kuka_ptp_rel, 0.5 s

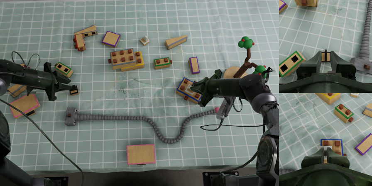R joints -10 93 -48 55 48 75, 331 -222 87, 35 54 -77, 84 -54 0, 5. L joints 14 109 -68 -47 65 -65, 367 244 70, 16 -63 -76, -97 -24 0, 19. Camera 3 -12 856, 38 -1 -93, -3 -100 0

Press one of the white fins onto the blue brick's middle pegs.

R: PTP_REL {A1 -0.08, A2 1.20, A3 0.79, A4 0.59, A5 -0.96, A6 -1.65}
R: GRIP(0.0)
